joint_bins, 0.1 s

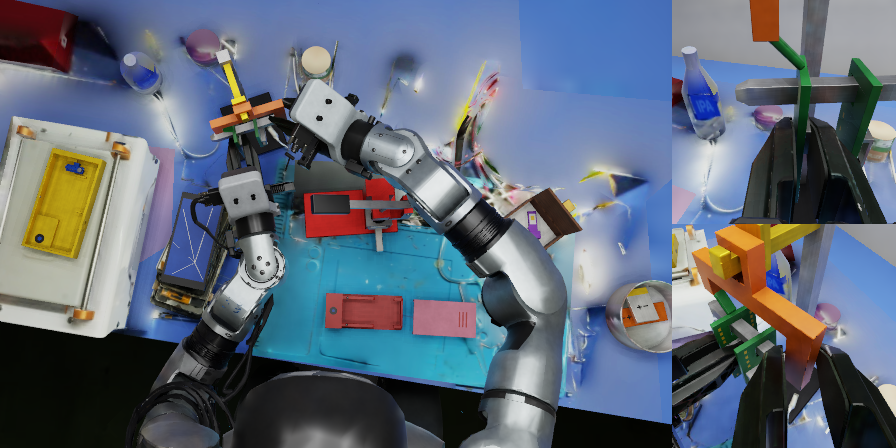R joints -81 -29 51 22 55 25 22, 387 79 190, 41 83 -39, 90 -44 1, 16. L joints -23 20 -26 -12 -21 11 48, 365 137 143, 97 24 -6, 24 -97 -1, 7. Camera 159 8 873, 14 0 -99, 4 -100 1

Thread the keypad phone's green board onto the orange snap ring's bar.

128 129 128 128 128 128 129 0 128 128 128 128 128 128 127 0
